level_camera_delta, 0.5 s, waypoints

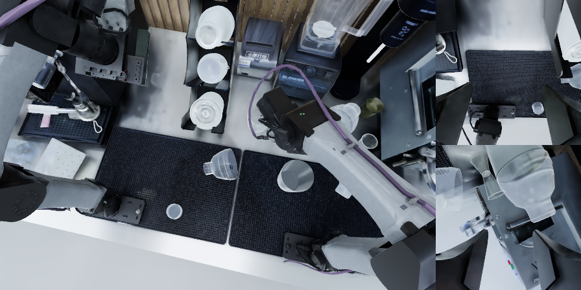R 289 552 221, 63 70 34, 0 -44 90, 56. L -204 440 309, 10 89 44, 98 -1 -21, 87. Camera 740, 0 95 32, 100 0 0

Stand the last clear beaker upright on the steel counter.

R463520455516525543493 L500500500
